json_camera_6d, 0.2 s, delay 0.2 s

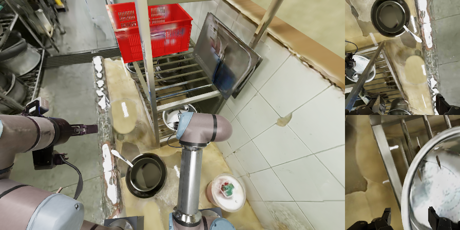R 86 127 1244, -5 34 94, -3 -94 34, 61. L -324 50 495, -6 5 100, -100 5 -7, 88. Camera 1432, 4 -53 -85
{"right": {"position": [0.086, 0.127, 1.244], "rotation": [-0.998, 0.011, -0.054, -0.029, -0.940, 0.339], "gripper": 0.061}, "left": {"position": [-0.324, 0.050, 0.495], "rotation": [0.048, 0.998, -0.045, -0.997, 0.045, -0.065], "gripper": 0.088}}

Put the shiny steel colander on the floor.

{"right": {"position": [0.083, 0.132, 1.257], "rotation": [-0.998, 0.009, -0.056, -0.028, -0.940, 0.341], "gripper": 0.062}, "left": {"position": [-0.324, 0.050, 0.495], "rotation": [0.048, 0.998, -0.045, -0.997, 0.045, -0.065], "gripper": 0.088}}
